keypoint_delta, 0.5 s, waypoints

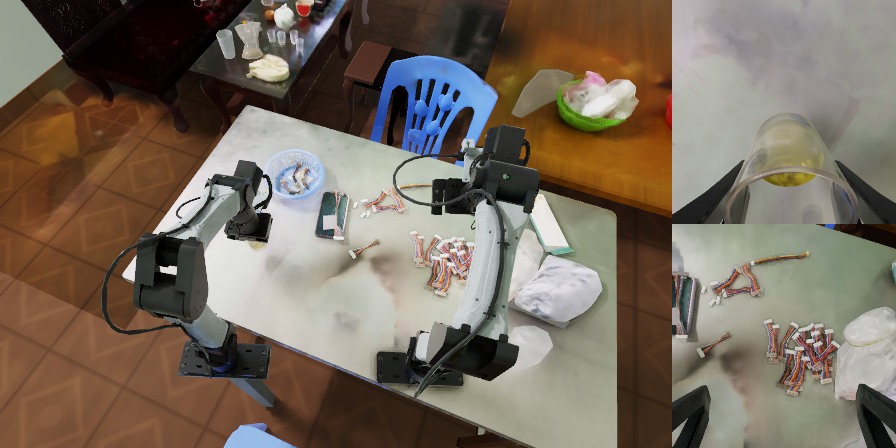R 262 645 448, 3 87 49, 100 -1 -6, 97. L -202 866 485, 3 99 10, 99 -1 -13, 54. Camera 956, 1 85 52, 100 -1 0

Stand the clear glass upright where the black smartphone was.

R500500500494501500503499503 L558507459489501506501499499
